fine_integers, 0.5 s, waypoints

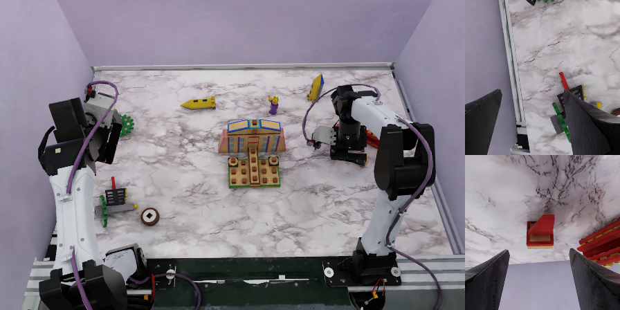R 344 -354 50, -6 -25 -97, 98 -21 0, 64. L 278 397 222, 69 17 -71, -11 -93 -34, 65. Camera -166 52 944, 50 -1 -87, -1 -100 0
34380,-35404,5045,23090,18644,-3010,6395,27835,39651,22236,-26446,3388,-10301,6475

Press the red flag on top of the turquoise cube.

34344,-36273,3078,23312,18347,-3396,6494,27864,39644,22219,-26453,3417,-10286,6530
